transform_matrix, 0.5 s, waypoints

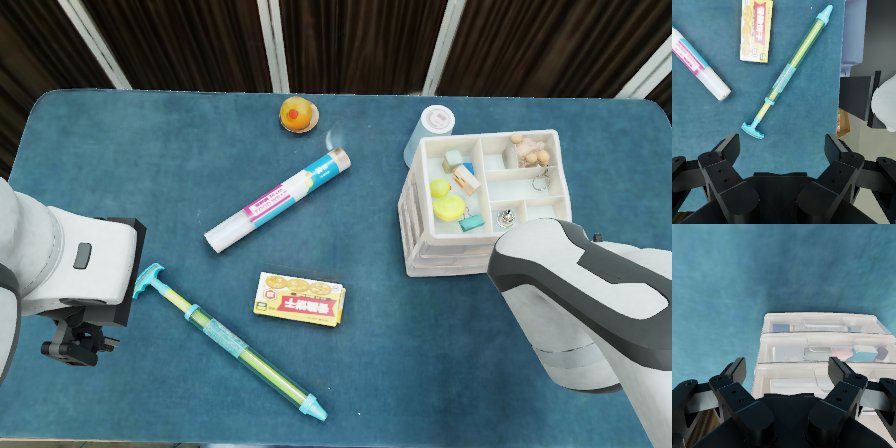R 470 -303 146, 40 8 -91, -18 98 1, 85. L 332 255 313, -1 -2 -100, -100 -2 1, 85. Camera 244 2 847, 35 1 -94, 6 -100 1
right matrix: -0.899 -0.180 0.400 0.470 -0.162 0.984 0.079 -0.303 -0.408 0.006 -0.913 0.146; gripper: 0.085
left matrix: 0.020 -1.000 -0.009 0.332 -1.000 -0.020 -0.023 0.255 0.023 0.010 -1.000 0.313; gripper: 0.085

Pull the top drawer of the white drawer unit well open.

right matrix: -0.894 -0.205 0.397 0.485 -0.187 0.979 0.086 -0.304 -0.406 0.002 -0.914 0.140
